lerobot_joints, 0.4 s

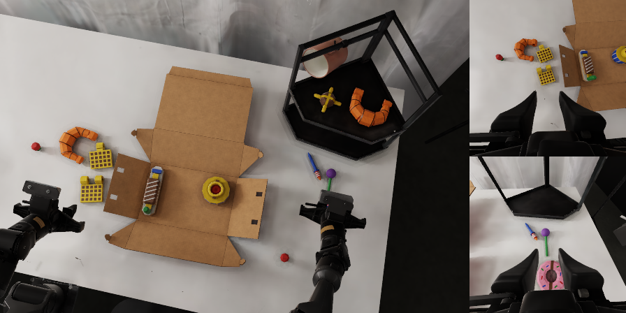R joints -14 96 -39 -50 -18 38, 398 -368 78, 76 -2 -65, -1 -100 2, 38. L joints -1 52 -35 -5 46 6, 223 282 162, 50 -3 -86, -7 -100 0, 43. Camera 122 -165 1272, 27 6 -96, 21 -98 0
{"right_j1.pos": -14.3, "right_j2.pos": 95.6, "right_j3.pos": -38.5, "right_j4.pos": -49.6, "right_j5.pos": -17.8, "right_j6.pos": 37.8, "right_grip.pos": 38, "left_j1.pos": -1.3, "left_j2.pos": 51.9, "left_j3.pos": -34.8, "left_j4.pos": -5.3, "left_j5.pos": 46.1, "left_j6.pos": 5.9, "left_grip.pos": 44}

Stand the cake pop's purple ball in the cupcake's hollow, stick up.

{"right_j1.pos": -15.0, "right_j2.pos": 99.9, "right_j3.pos": -39.4, "right_j4.pos": -47.5, "right_j5.pos": -21.4, "right_j6.pos": 33.6, "right_grip.pos": 37, "left_j1.pos": -1.3, "left_j2.pos": 51.9, "left_j3.pos": -34.8, "left_j4.pos": -5.3, "left_j5.pos": 46.1, "left_j6.pos": 5.9, "left_grip.pos": 43}
